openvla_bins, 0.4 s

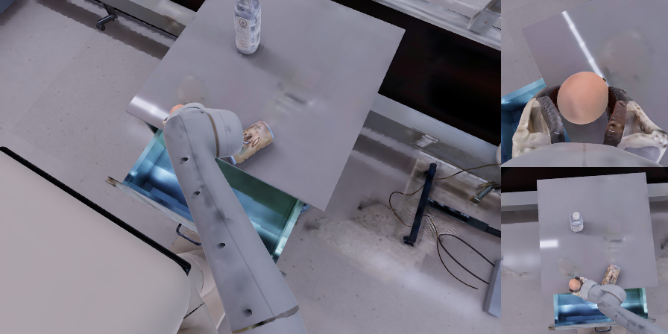R -174 -126 677, -39 -30 87, 82 -55 18, 48. Camera 657, 0 -29 -96

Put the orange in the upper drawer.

125 127 108 128 128 128 6
